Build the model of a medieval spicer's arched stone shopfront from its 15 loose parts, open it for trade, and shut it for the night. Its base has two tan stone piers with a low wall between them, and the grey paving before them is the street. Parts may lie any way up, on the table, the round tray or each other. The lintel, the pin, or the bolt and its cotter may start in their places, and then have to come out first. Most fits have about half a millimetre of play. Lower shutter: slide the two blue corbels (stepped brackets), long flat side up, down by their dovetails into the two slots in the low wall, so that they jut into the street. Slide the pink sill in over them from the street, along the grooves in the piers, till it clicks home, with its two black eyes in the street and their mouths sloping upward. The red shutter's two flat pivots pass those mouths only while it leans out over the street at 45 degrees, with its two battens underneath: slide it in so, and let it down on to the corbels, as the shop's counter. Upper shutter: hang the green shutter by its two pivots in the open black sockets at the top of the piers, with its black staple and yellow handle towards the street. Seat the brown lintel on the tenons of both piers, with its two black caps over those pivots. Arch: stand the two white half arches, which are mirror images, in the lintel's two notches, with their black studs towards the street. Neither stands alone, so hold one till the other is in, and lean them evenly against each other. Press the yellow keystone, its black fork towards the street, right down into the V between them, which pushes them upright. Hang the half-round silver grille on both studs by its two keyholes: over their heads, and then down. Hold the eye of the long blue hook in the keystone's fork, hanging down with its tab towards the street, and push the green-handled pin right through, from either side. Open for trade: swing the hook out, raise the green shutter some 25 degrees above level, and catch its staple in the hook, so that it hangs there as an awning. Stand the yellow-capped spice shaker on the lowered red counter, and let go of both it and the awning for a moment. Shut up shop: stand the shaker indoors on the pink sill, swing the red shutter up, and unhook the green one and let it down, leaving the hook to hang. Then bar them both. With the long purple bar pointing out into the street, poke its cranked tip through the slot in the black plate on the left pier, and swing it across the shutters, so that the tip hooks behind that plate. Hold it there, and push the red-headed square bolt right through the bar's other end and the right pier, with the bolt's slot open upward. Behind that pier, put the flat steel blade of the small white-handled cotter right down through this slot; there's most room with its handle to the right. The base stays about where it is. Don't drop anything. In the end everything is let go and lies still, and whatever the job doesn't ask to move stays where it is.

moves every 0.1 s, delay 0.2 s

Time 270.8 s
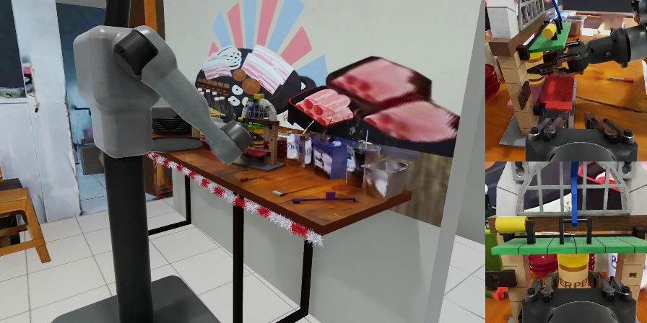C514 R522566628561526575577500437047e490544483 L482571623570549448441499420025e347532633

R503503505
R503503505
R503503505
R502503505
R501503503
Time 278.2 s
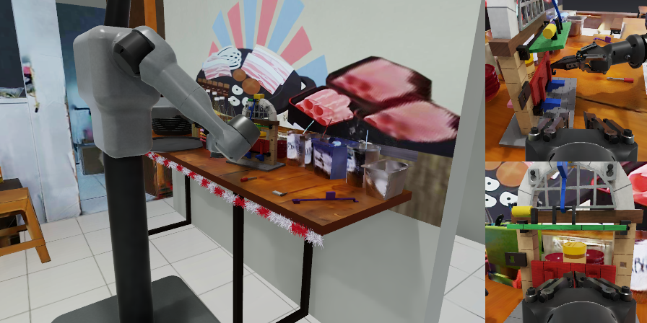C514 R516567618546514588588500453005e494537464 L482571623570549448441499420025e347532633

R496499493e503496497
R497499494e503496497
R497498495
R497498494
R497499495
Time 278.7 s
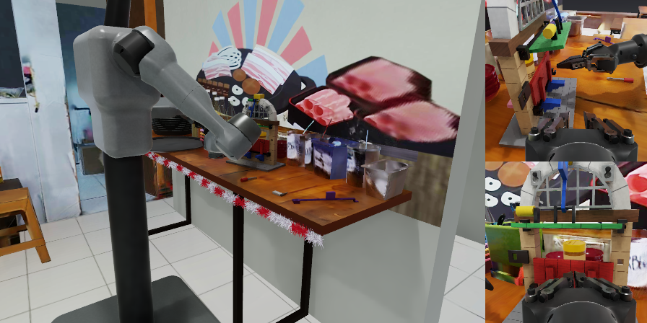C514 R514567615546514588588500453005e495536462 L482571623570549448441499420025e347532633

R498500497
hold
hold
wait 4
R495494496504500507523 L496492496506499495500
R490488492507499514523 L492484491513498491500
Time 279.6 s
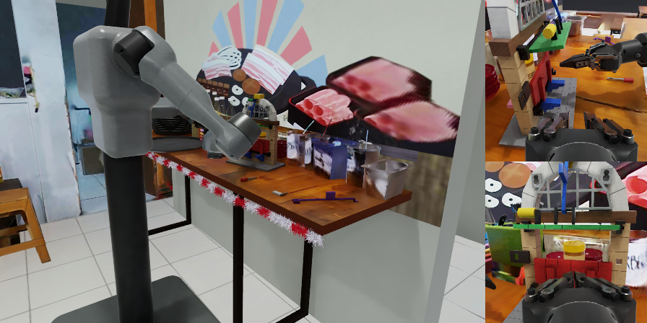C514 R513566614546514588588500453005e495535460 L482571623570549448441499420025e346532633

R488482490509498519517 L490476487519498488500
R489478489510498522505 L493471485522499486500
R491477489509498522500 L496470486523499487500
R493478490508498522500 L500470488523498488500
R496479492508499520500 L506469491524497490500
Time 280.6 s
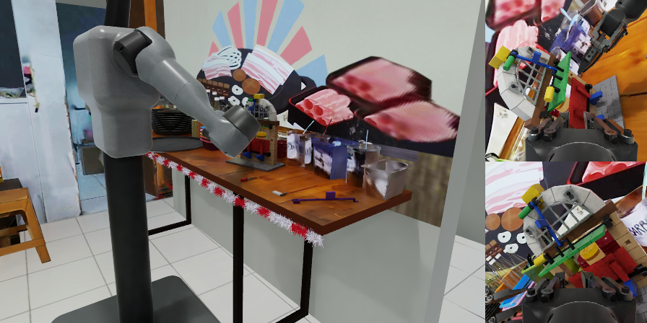C514 R503550607529518594564569467027e493529445 L486547622590543497462576447025e332524632

R502481498506499519500e503489492 L515485502512499497500
R505479498505499518500 L512489501508500498500
R506478499504499519500 L506496502504499500500
R507477501505499519500 L502499499e504507496
R508477502505499518500 Le500508495
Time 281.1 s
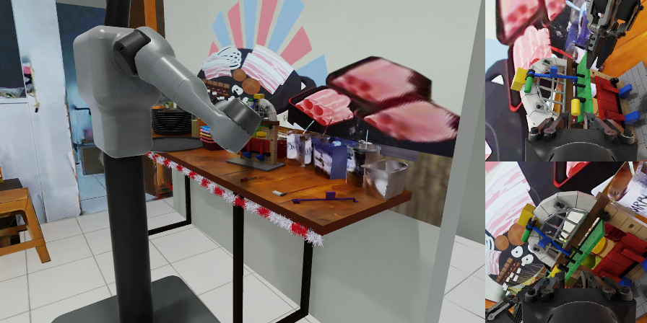C514 R503544606521519596538589474027e494526442 L492540624592538508468586461025e339528634

R509480502503500518500
R511480502503500518500
R511480503503500518500
R512483504502500516500
R511483505502500513500
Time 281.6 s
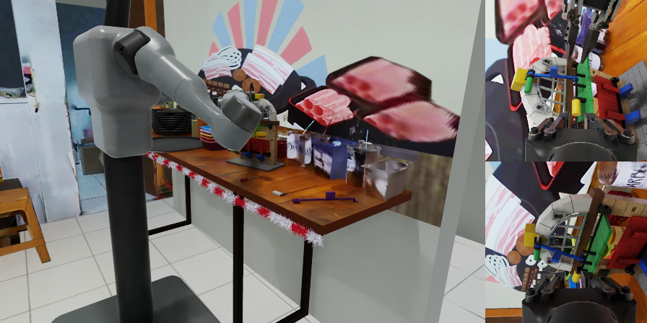C514 R504536607512520597504598479027e494525441 L493540624592538508467586461025e340530633

R510486504502500510500 Le500507494
R508488504502500509500 Le500509493
R506493503501500505500e497509505
R504495502e496509504
R501498501
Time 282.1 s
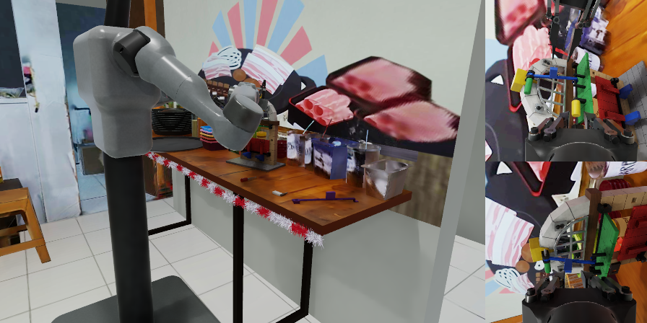C514 R508530608508520598484597481027e495525443 L493540624592538508467586462025e340532631

hold
hold
R501498501
R501498501
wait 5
L508504501
L515507502
L513507502
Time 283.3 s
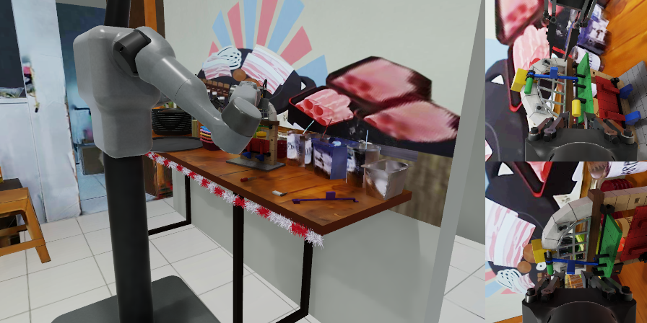C514 R508530609507520598483597481027e494527444 L493540624592538508468586462025e341532631

L510506502
L510505501e511512494
L508505501e509512492
L505502502
L503502503
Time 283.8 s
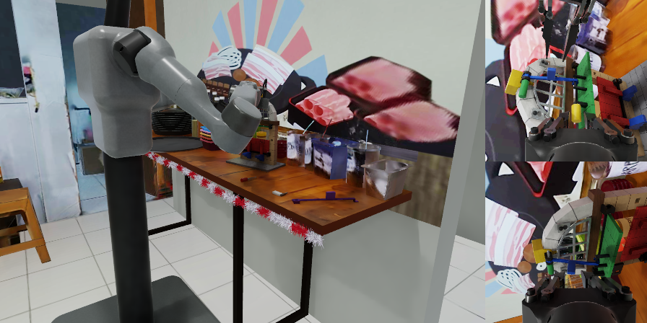C514 R508529609507520598483597482027e494527444 L499543624592538508467586462025e347536630

L502501502500500500482
L501501501500500500482
L501501501500500500488
L501501501500500500492
L501501501500500500492
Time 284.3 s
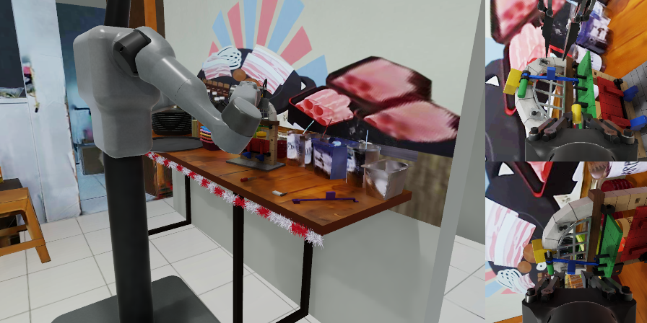C514 R508529609507520598483597482027e494527444 L500543624592538508467586462015e348538629

L500501500500500500492
L503496504
L506491507
L506493506e509504499
L503498503e505505497
hold
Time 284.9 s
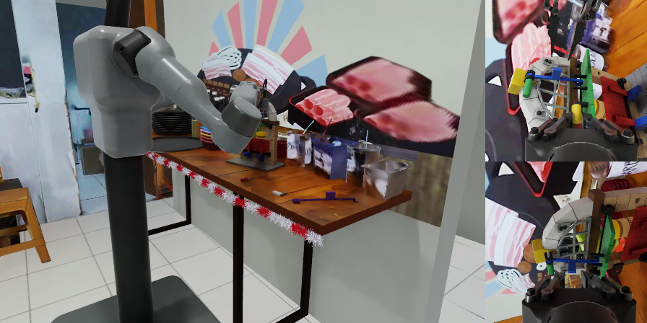C514 R508529609507520598483597482027e494527444 L501541626592538508467587462015e349538629

hold
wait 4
R501501506500500499500 L499502499
R502502511 L499503499
R500504513501500499500 L499503499
R500503510e494516512 L499503498
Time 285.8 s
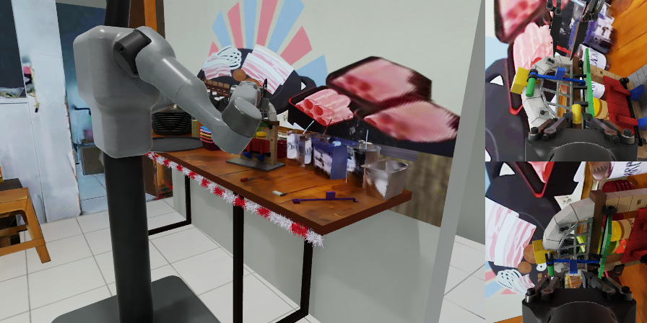C514 R509529610508520598484597482027e494528446 L501541626592538508468587462015e350539628

R499503508e492517512 L499503498e501506494
R499502507 L499503499e501507493
R499502507 L499503499
R500503506 L499503499
R499502505e495510508 L499503499
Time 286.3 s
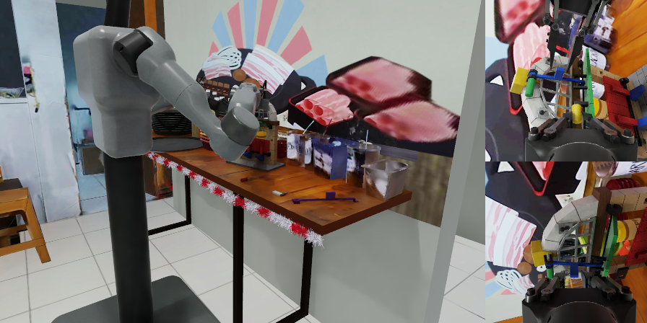C514 R509530614508519598485597483027e493533451 L501541626592538508468587462016e350541627

R499502504e493511507 L499502499
R499501504 L499502499
R500502502500500500478 L499502499e502506495
R499502500500500500478 L500502499e502506495
R499501500500500500486 L500502500
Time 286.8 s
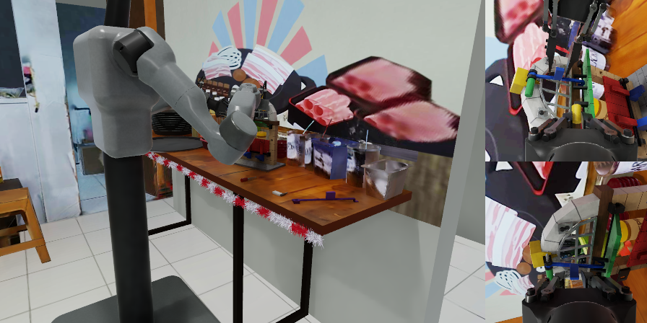C514 R509531617508519598485597483024e491536454 L501541626592538508468587462016e350541626

R499501500500500500493 L500502499
R500501500500500500493 L500502499
R500501500500500500493 L499502499
L499502499
L500502499
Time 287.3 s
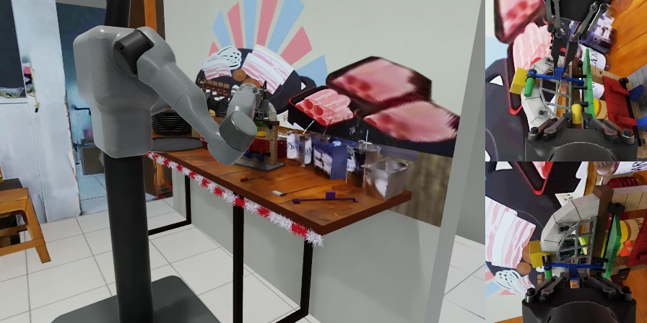C514 R509531617508519598486597483013e492536454 L501541626592538508468587462016e351542625

L500502499
L500502499
L499502499
L499502499
L499502499
L499502499
L499502499
L500502499
L500502499
L500502499
L500502499
R498499498495501505490 L500502499
R496498497490501509490 L500502499
R496493497488500510490
R496493497488499510490e506503525
R496492497488499510490e504506530
R497492499489500511490
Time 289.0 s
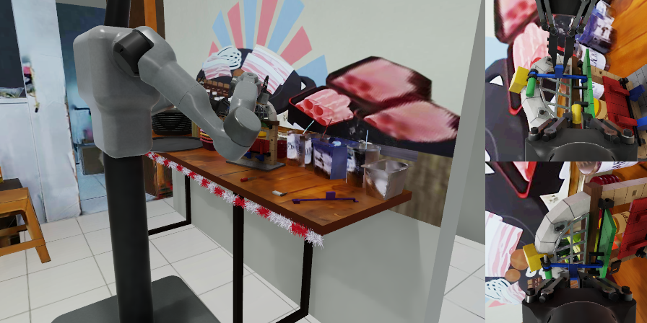C514 R508530615505536593473590467013e495535459 L501541626592538508468587462016e351542625

R498494500494500506490
R500496501e501501509
R498498501e498503505
R498498501
hold
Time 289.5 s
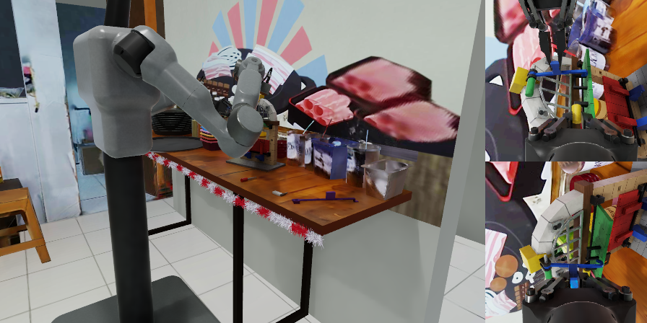C514 R507529614502545589465584458013e497535467 L501541626592538508468587462015e351542625

hold
hold
hold
hold
hold
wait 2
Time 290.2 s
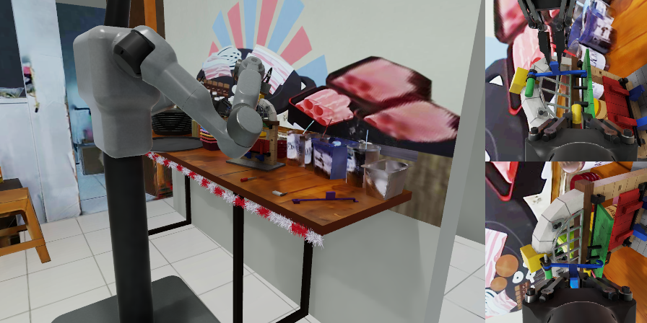C514 R507529614501545589464584458013e496536468 L501541626592538508468587462015e350542625

hold
L497509496
L494514493
L493517492
L496512495
L499507499e499506493
L500503501e500507492
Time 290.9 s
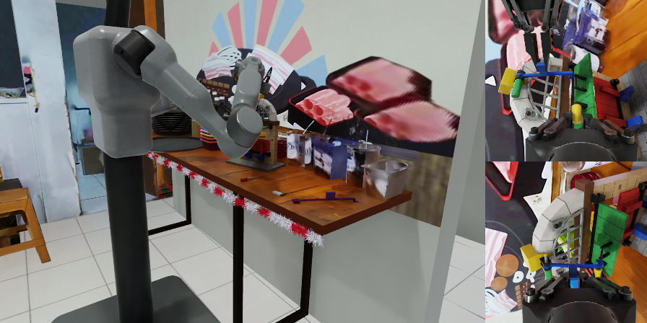C514 R507528614501545589464584459013e496536468 L499546623592539507467586461015e348543623

L500503501
L501500502
L501500502
L501501501
L500501501
